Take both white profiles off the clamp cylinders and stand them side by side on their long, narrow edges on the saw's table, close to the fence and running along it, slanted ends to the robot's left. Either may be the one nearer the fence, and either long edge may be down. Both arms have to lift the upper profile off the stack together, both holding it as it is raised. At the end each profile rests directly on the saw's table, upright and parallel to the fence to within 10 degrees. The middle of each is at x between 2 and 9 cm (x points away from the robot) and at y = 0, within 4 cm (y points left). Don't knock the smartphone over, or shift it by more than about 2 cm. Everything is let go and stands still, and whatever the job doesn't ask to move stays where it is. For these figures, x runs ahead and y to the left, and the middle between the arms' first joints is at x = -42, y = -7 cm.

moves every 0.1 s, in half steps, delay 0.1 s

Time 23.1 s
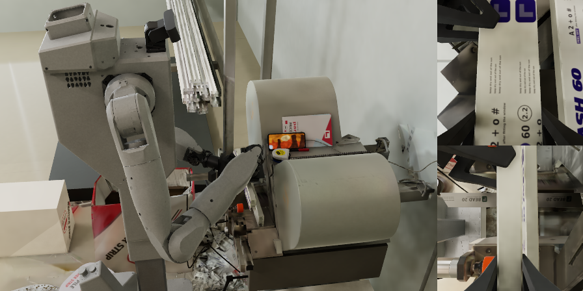C534 R529798630493589544599501513021e464776527 L527801650589503454497600501056e388763725

L501494496
L501494496
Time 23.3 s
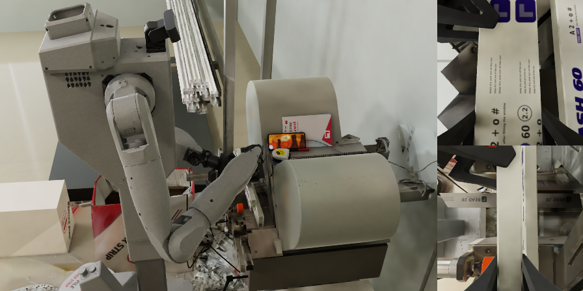C534 R529798630494589545599500514021e464776527 L527800650589503454497600501056e388763725

L501494496
L500494498
L500496498
L500496498
L498496498498500498524
L498496498500500498524
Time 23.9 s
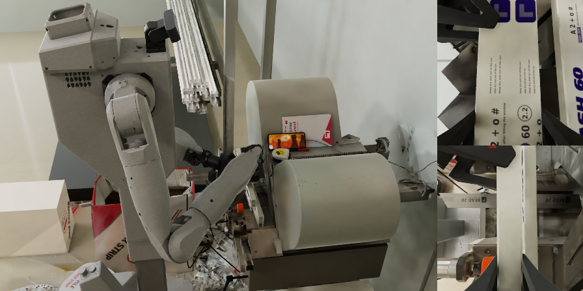C534 R529797630494589545599500514021e464775527 L527800650589503454498600501056e388763725

L482496500500500500522
L466512510
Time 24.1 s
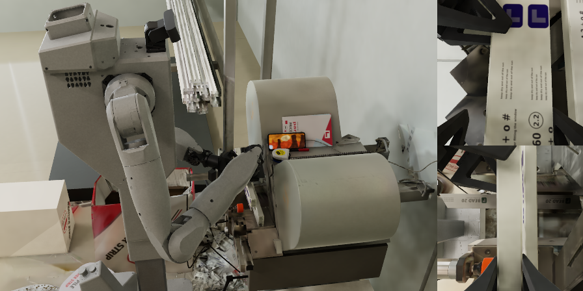C534 R529797630493589545599500514021e464776527 L527798649589499454500600499077e388763724

R500510500502502500490 L445510517
R504520497 L435508519
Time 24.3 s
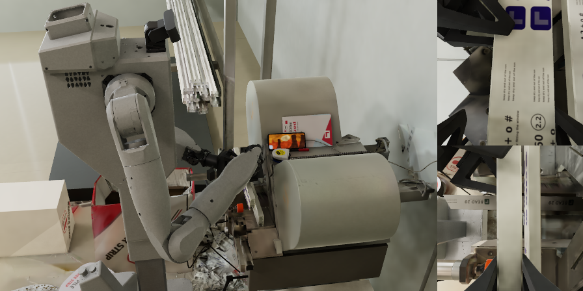C534 R528797631492588546599501515021e463776527 L524797650589500454500600498079e386762725

R507548495501502496490 L442484527
R505566493501502496490 L455468534505498505500
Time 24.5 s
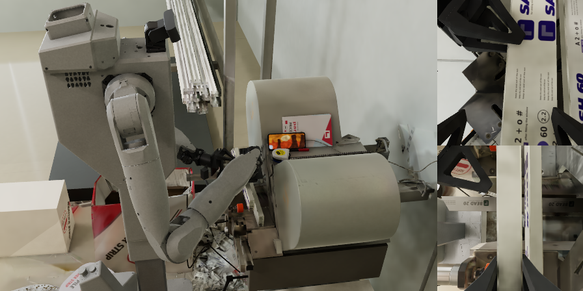C534 R528801631493588546599500515021e461776527 L518795650588498453501600497080e382758728

R500544498e463514517 L474484531507498505500
R494540499503500494490e457514516 L478484529507500505500
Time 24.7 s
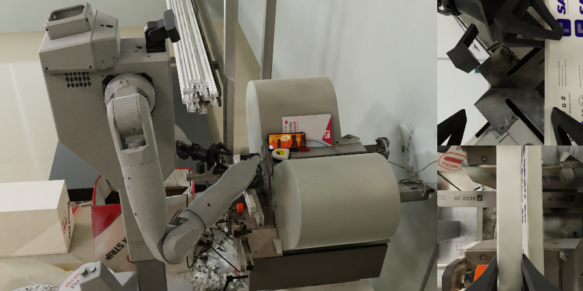C534 R529808630495589546599498514021e458778528 L515789652589497454502600497080e380754731

R497544504504500488490 L479476536505498507500
R500542500504500488490 L479476534505498507500
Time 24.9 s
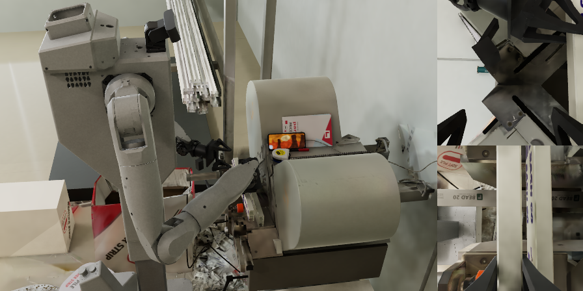C534 R528811630496589546599497514021e454779529 L514787654588497453502600497080e379752733

R503534496502500484490 L482474532507500505500
R508524499503500476490 L483470534507498507500
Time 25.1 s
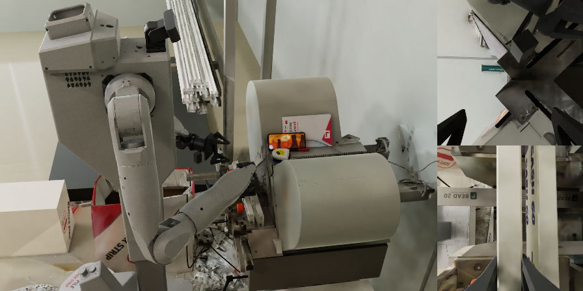C534 R528817631502588547599491514021e450780529 L513779657588497454502600497080e377746738

R518514500503500480490 L486480530507498507500
R522506503504500488490 L487490522505500507500
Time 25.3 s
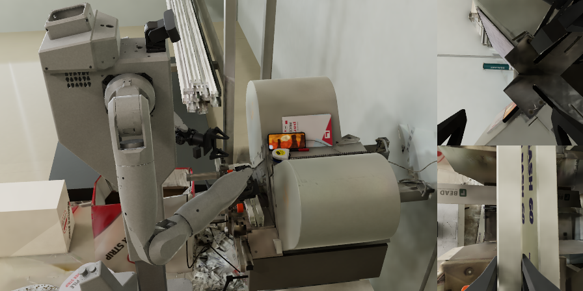C534 R529819631509587548597482514021e447780529 L512774659589497454502600497080e377742741

R534500503501500494490 L494512515505500507500
R542494504 L494524511505498507500
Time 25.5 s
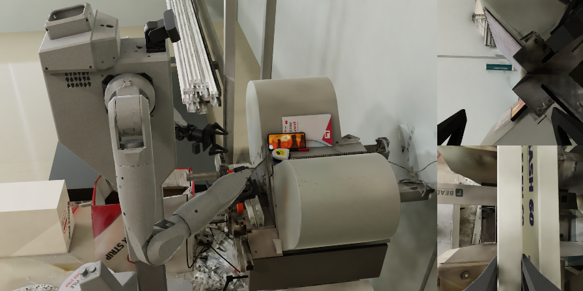C534 R529820631511587549597480514021e446780529 L511771660588497453502600497080e377740744

R548494502 L497524510507498505500
R550494501 L497524510507498505500
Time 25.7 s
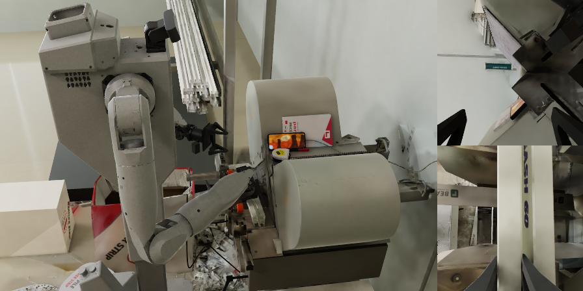C534 R532820632511586549597480514021e448780530 L511771661589497454502600497080e377739744

R544492500 L499524510505498507500
R540492499 L499524510505498507500
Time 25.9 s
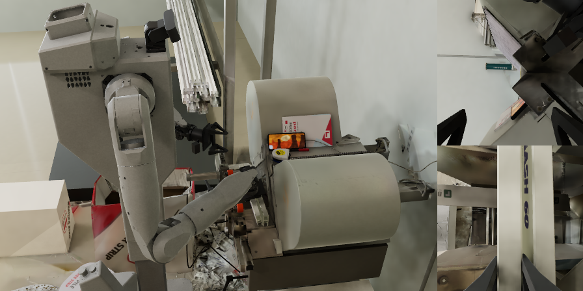C534 R536820633511586550597480515021e451780532 L511771661589498454502600498080e377739744

R529494498 L499516508
R523494495500502500490 L499512506
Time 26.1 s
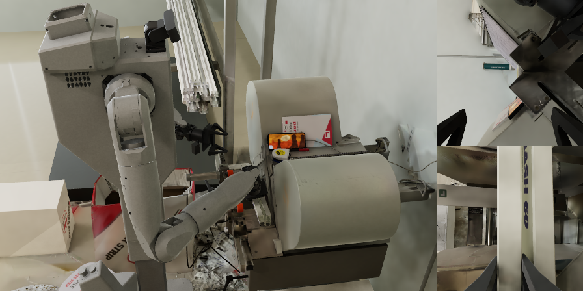C534 R538820633511586549597480515021e452780533 L511772661589499454500600498080e377739744

R509494493499502510490 L499508504
R501496492498502516490 L500504502
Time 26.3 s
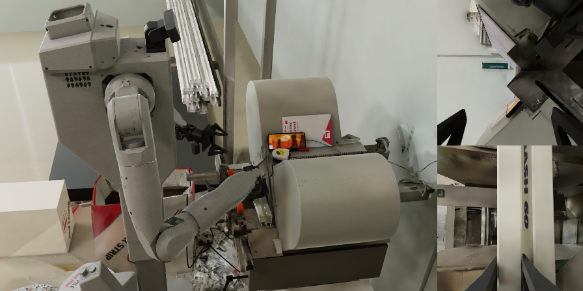C534 R539820633510586549597481515021e453780533 L511773662589500454500600499080e377738744

R497498492498502518490
R493502495498502516490
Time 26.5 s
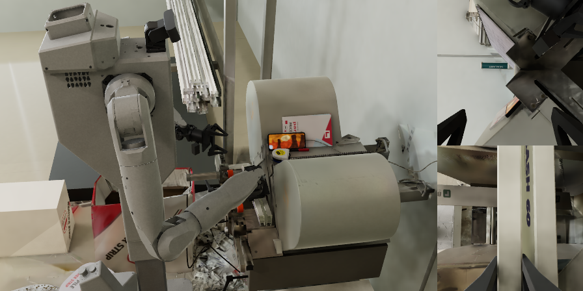C534 R538820632505587549598486514021e455780534 L511773662589500454499600499080e377738744

R495508495496500514490
R499512496496500512490
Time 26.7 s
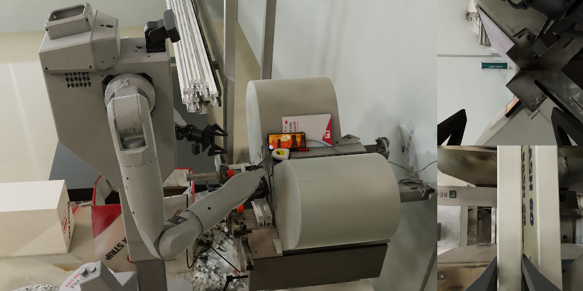C534 R538820632502588548598490514021e455780534 L511773662589500454499600499080e377738744

R501512496497500508490
R503508494
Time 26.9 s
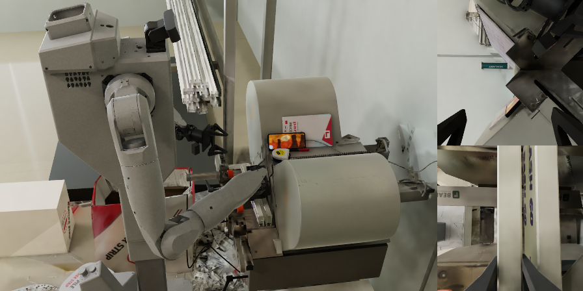C534 R538820632498588548599494515021e457780535 L511774662589500454499600499080e377738744

R501506496498502500514
R501506496498502500509
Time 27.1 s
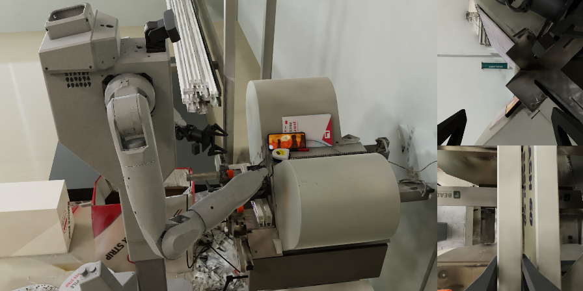C534 R538820632498588548599495515021e458780535 L511774662589500454499600499080e377738744

R501504496498502500508
R501500494
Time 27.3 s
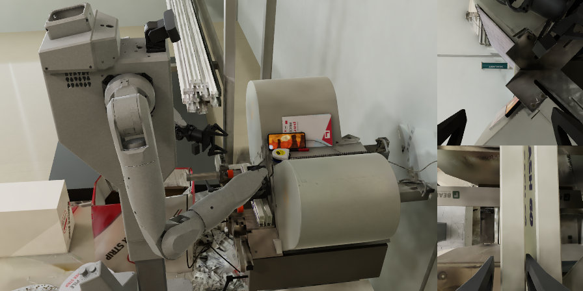C534 R538821632498588548599494514029e457780535 L511774662589500454499600499080e377738744

R505478495
R504460499
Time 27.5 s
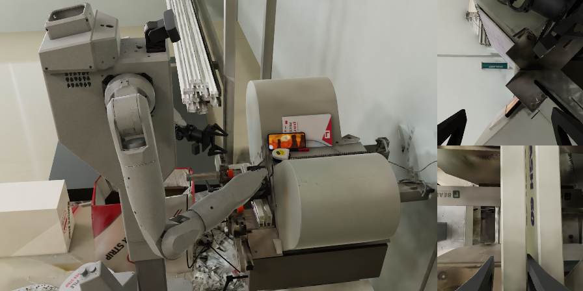C534 R537821632498588547599495514029e457780535 L511774662589500454499600499080e377738744

R504438499
R506432497
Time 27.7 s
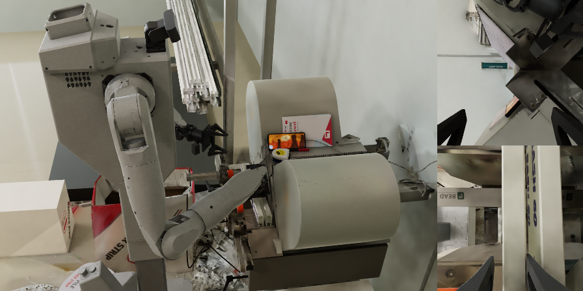C534 R536818632497588547599496514029e458780535 L511774662589500454499600499080e377738744

R509436495
R503450494
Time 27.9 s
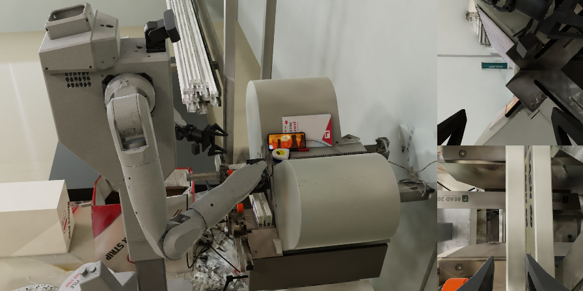C534 R536812633497588547599496514029e459779534 L511774662589500454499600499080e377738744

R497462494
R493468493e498500500
